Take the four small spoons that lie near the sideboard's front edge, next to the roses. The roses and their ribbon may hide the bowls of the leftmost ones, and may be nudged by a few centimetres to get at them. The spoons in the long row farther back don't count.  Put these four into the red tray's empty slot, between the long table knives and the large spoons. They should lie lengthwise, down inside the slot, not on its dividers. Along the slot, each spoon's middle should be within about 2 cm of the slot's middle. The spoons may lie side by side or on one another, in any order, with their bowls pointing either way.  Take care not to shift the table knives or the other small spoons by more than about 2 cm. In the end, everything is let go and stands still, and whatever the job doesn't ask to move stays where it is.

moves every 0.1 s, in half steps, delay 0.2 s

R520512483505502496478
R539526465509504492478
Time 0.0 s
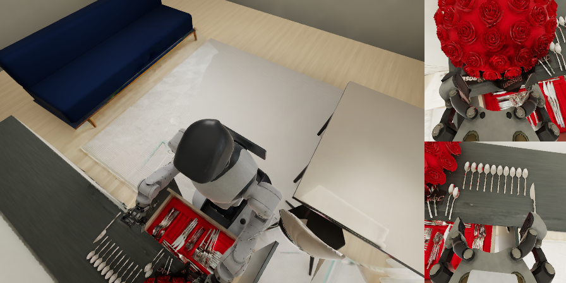C558 R392800292461559429412497547121e458795393 L488795214444559442431504572121e571790307

R553530451511502491460
R553530451509502492467
R547526456508502494478
R548528457509504492463
R550528453511504491468
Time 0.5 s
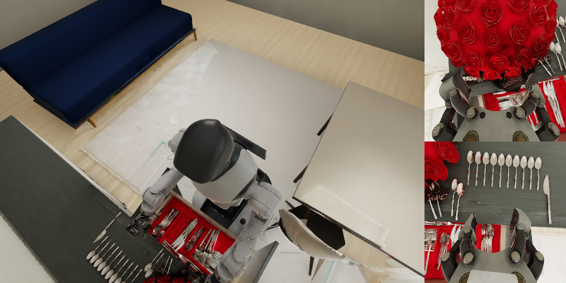C558 R401807284462567436413498550072e460796387 L488795214444559442431504572121e571790307

R550526453508502491480
R547524456508502491474
R549528456511504491477
R547526456509504492486
R542522460508502494500
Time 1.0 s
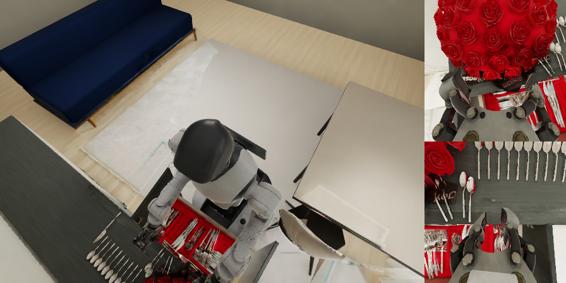C558 R412814274464575444416499554023e463795376 L488795214444559442431504572121e571790307

R534518469506502495500
R526514475505502496500
R520510481505500496500
R517508483
R509504489502502499500e511496485
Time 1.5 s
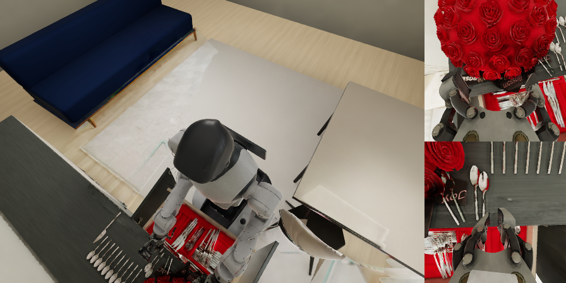C558 R421820267466580450417500556016e466794367 L488795214444559442431504572121e571790307

R509504492e511496488
R511504491
R509506489502500499500
R509506489
R509504489
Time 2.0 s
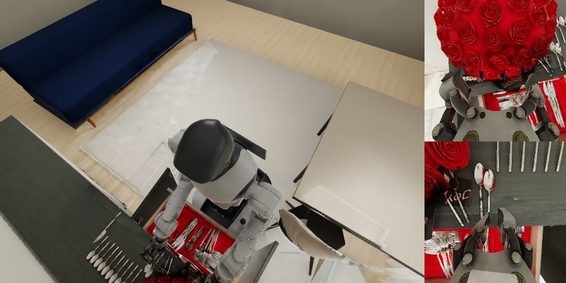C558 R424821264467581452417500556016e468793365 L488795214444559442431504572121e571790307

R509504492502500499500
R503500495
hold
hold
hold
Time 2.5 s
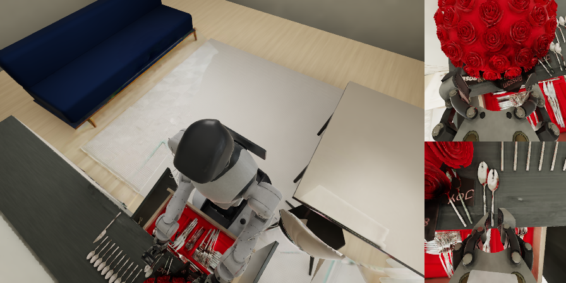C558 R425822263468582453417500556016e468793362 L488795214444559442431504572121e571790307

hold
R493510488503500497500
R486522477508500494500
R488526479506500495500
R490528485
R496522493
R499514498e484502503
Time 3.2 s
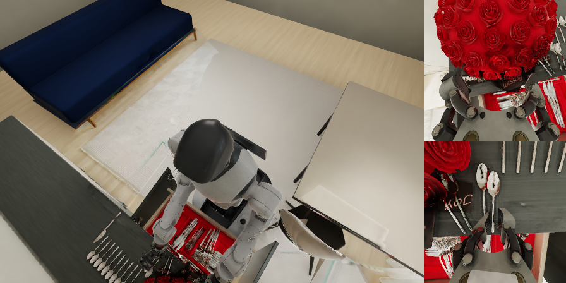C558 R423826259470584456417500556016e466792359 L488795214444559442431504572121e571790307

R500508500e483502504
R496508501
R497506500
R498506501
R500506503502500499485
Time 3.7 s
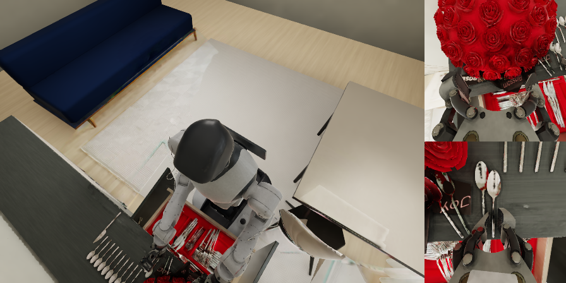C558 R423829258470584455417501556016e464792359 L488795214444559442431504572121e571790307

R500506503502500499485
R501506502503500500494
R503506503503500500495
R503506503502500499495
R503506503502500499495
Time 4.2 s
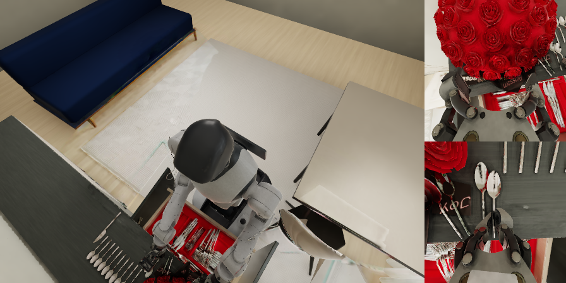C558 R423829258470584456417500556005e464792359 L488795214444559442431504572121e571790307

R502492506
R505480509
R508466516495500504495
R513462525491500505495
R512480521
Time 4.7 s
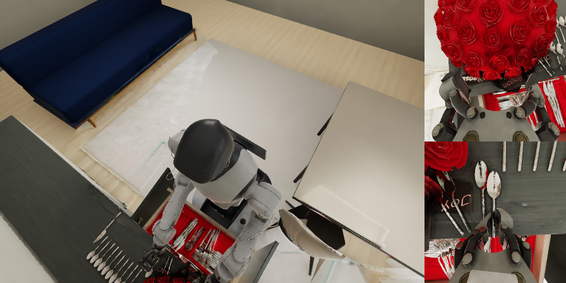C558 R423826260470585456417500556005e464792359 L488795214444559442431504572121e571790307

R505496509
hold
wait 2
R512500527
R525500552
R534504566
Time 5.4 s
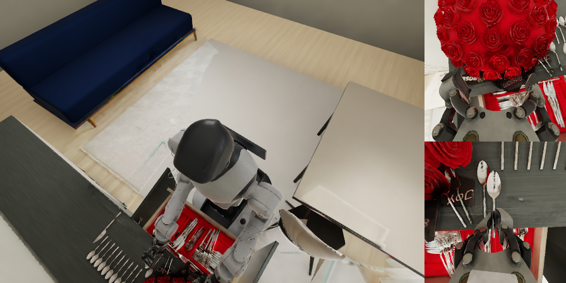C558 R426822264469583453418501557005e467793366 L488795214444559442431504572121e571790307

R535504567500502500495
R535504567e548502561
R538504567e554498562
R541504568502502499495
R538504567
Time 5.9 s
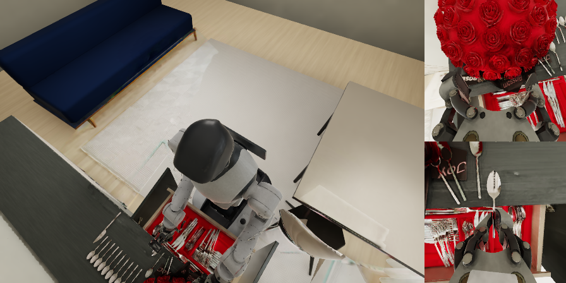C558 R433823279467582454418500557005e473795378 L488795214444559442431504572121e571790307

R526504544
R523504543500502500495e546484542
R528504555e559478555
R541510568
R526508544
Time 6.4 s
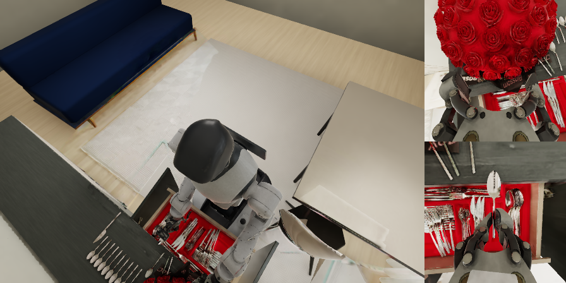C558 R440823292466582454419499559005e483793392 L488795214444559442431504572121e571790307

R518528534503500497495
R517548536e526478541
R520558543505500496495e526476544
R517540530505500496495
R506534513504500499495
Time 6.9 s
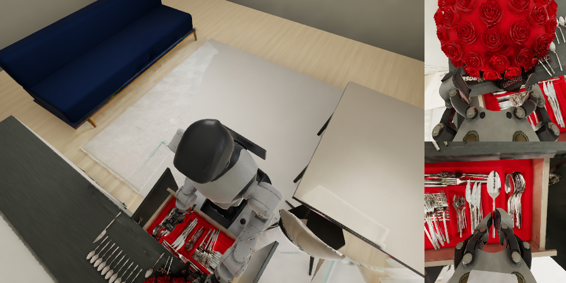C558 R446829303467583455419500559005e490788404 L488795214444559442431504572121e571790307

R501540504
R501542504503500497495
R500532503
R498524501503500497495
R498516501
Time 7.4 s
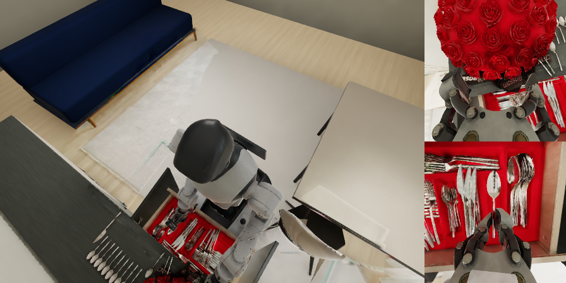C558 R447839306469585457419501559005e491786407 L488795214444559442431504572121e571790307

R497512500
R499512498
R499514498
R500516500
R500516500
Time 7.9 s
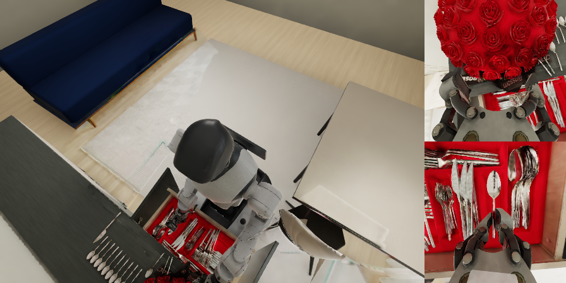C558 R447842306470585458420501559005e490787406 L488795214444559442431504572121e571790307

R500512500
R500506500
hold
hold
hold
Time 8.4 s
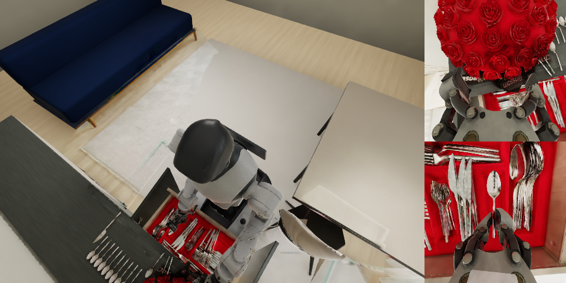C558 R448845306470586458419501559005e490787406 L488795214444559442431504572121e571790307

R500516503
R502528506
R504526507
R502522506
R503520503
R501520504
R503516503
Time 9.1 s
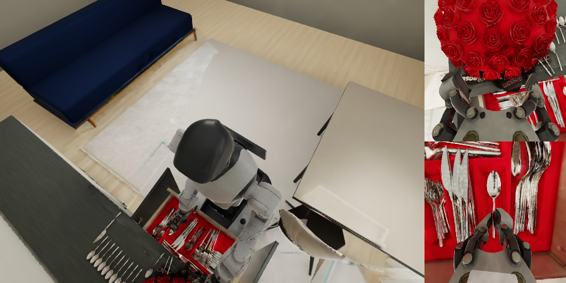C558 R448850306470585458419501559005e490787407 L488795214444559442431504572121e571790307

R500512503
R501512502
R500514500
R500514500
R498508501
